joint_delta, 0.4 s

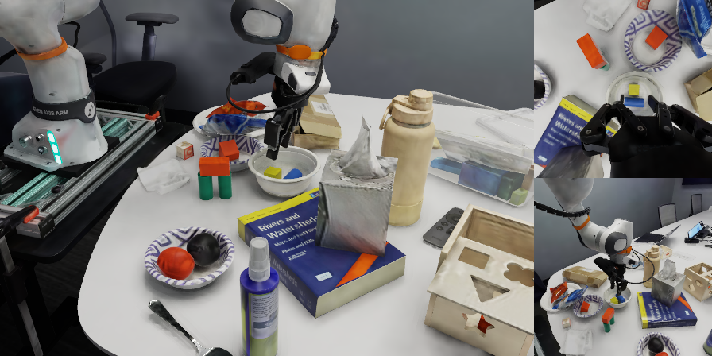R joints -9 15 16 -136 -2 140 17, 451 67 91, -20 2 -98, 16 99 -1, 57. Camera 689 -820 577, -24 82 -52, 96 28 0

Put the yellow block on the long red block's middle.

R504551493489487568524501
